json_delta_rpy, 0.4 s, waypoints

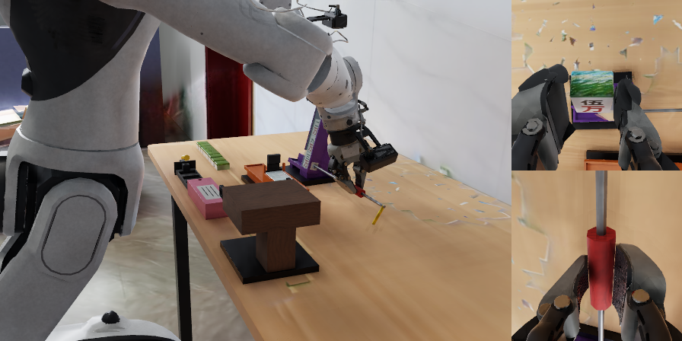R 499 -100 49, 25 -6 -97, -97 -3 -25, 18. L 540 124 260, 68 7 -73, -2 -99 -12, 32. Camera -75 -1043 442, 33 89 -31, 94 -34 0

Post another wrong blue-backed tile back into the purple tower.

{"right": {"position": {"x": 0.1, "y": 0.0, "z": 0.2}, "grip": 0.04}, "left": {"position": {"x": 2.3, "y": -13.7, "z": -4.3}, "rotation": {"roll": -0.2, "pitch": -0.3, "yaw": 0.1}, "grip": 0.00}}
